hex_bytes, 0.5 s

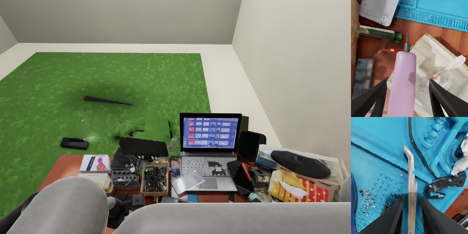R 369 847 165, -4 100 8, 86 0 50, 22. L -169 744 193, 42 91 -1, 13 -7 -99, 52. Base. Camera 864, 0 72 70, 100 0 0

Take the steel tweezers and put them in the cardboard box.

8407FA7F081B8057F5FFF8008008008008008006EF800800800
